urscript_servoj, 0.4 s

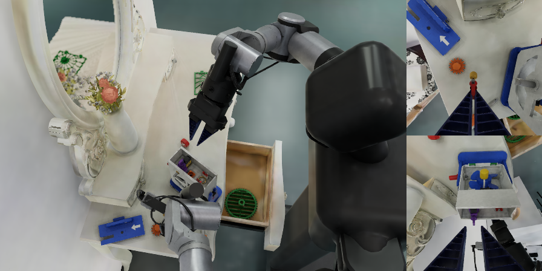R joints -41 -63 14 -129 -79 83 91, 368 -127 270, 28 40 -87, -85 53 -4, 26. L joints -87 53 -91 -105 66 52 24, 418 65 108, 33 -22 -92, -34 -94 10, 6. Camera 280 334 1124, 7 -49 -87, -99 -14 0
servoj([-0.7212, -1.0984, 0.2524, -2.2499, -1.3862, 1.4437, 1.5892]) # right
rq_move(192) # right
servoj([-1.5233, 0.9250, -1.5913, -1.8363, 1.1452, 0.9017, 0.4184]) # left
rq_move(241) # left

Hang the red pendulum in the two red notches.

servoj([-1.5962, 1.0358, -1.4723, -1.8019, 1.5043, 1.0368, 0.4790]) # left
rq_move(255) # left
